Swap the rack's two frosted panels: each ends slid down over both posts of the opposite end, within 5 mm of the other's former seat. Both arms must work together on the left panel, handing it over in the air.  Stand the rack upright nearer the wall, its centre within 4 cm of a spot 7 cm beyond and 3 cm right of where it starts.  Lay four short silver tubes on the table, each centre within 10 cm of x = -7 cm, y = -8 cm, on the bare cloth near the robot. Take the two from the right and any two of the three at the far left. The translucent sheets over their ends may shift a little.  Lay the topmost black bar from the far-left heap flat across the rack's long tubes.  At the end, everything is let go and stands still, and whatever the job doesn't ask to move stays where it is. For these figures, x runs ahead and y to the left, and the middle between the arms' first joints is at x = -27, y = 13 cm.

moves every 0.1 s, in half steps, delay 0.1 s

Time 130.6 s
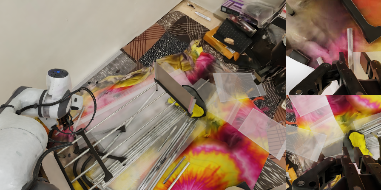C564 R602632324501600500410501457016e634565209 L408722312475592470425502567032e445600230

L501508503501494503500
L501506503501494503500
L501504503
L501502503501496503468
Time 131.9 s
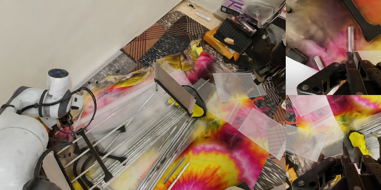C564 R602632324501600500410500457016e634565209 L407721313475592471425501566007e445600229

L506400492
L509400487
L514430485
L517458484
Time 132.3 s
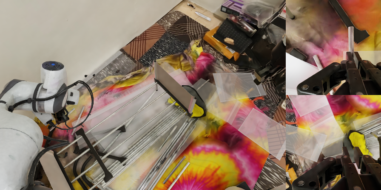C564 R602632324501600500410500457016e634565209 L406709315473592472425498566007e446596227

L521482481496498496493
L521494481496498496493
L521496481496498496493
L521496481497498496493
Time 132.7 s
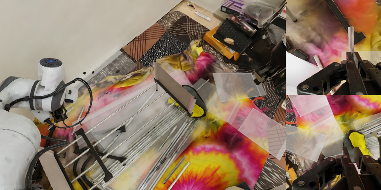C564 R602632324501600500410500457016e634565209 L406707314473592471425498566007e446594227

L521496481497498496493
L520494483497498496493
L520494483
L519494485
L519494485
L519494485
L519494485
L519494485
L519492485
L514490485
L510490489
L504490491
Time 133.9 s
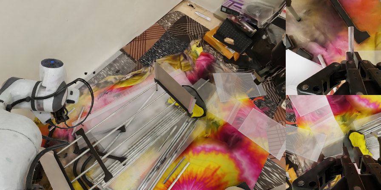C564 R602632324501600500410500457016e634565209 L408707313474592471425500566007e447594226

L504492493
L504494493
L504494493
L523476489
L540460487
L572428482
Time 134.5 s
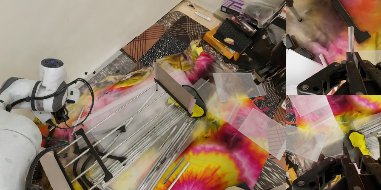C564 R602632324501600500410500457016e634565209 L409706313475592471425500566007e448592225

L594404478
L610388472
L616380469
L617386463
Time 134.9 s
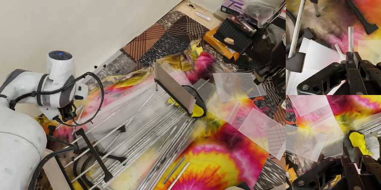C564 R602632324501600500410500457016e634565209 L425692312475592470425501567007e453585221

L618394461
L606418459
L593438462
L583452463
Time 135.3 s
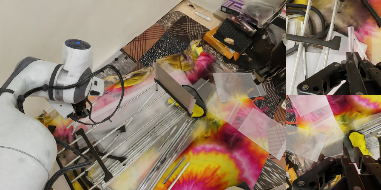C564 R602632324501600500410500457016e634565209 L443677307474592471426501567007e460577214

L556470472
L557474471
L564476470
L576474464
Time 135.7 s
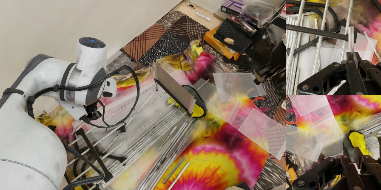C564 R602632324501600500410500457016e634565209 L453673304475592470426501567007e463573210

L564476470
L565478468
L569482465
L578484461
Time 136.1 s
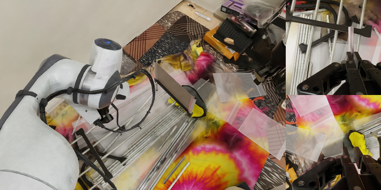C564 R602632324501600500410500457016e634565209 L464671300475592470426501567007e466571207

L562488466
L564490465502498501493
L568492462
L577492458
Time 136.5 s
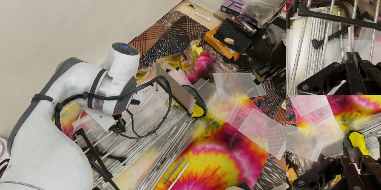C564 R602632324501600500410500457016e634565209 L475670295475592470426502567007e469569204

L562492466
L564492465
L567492464504494502493
L575492462502494501493
